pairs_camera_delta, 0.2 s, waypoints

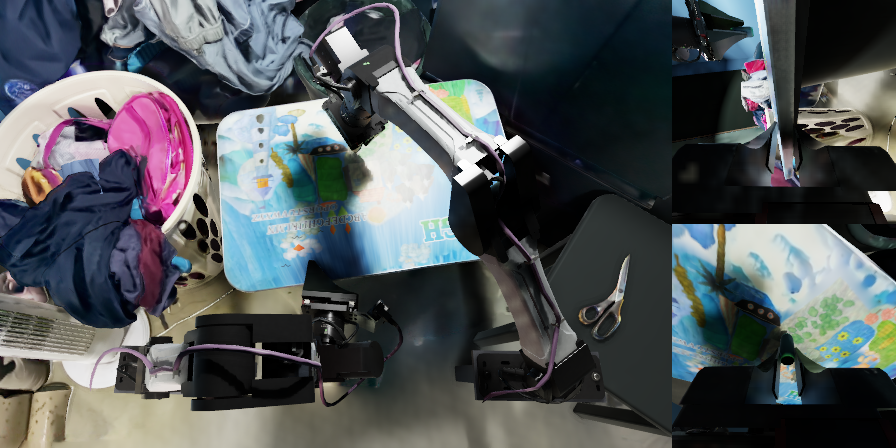R 44 -159 852, -12 8 99, 82 -55 15, 20. L -40 89 834, 9 -86 51, 2 51 86, 23. Camera 1355, -5 -32 -95

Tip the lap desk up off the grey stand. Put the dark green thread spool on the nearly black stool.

R: position x=+40 y=+5 z=-47 rotation rx=-0.7 ry=+0.4 rz=-0.2 grip=-20 | L: position x=+10 y=-2 z=-4 rotation rx=+0.1 ry=+2.2 rz=-0.2 grip=-23
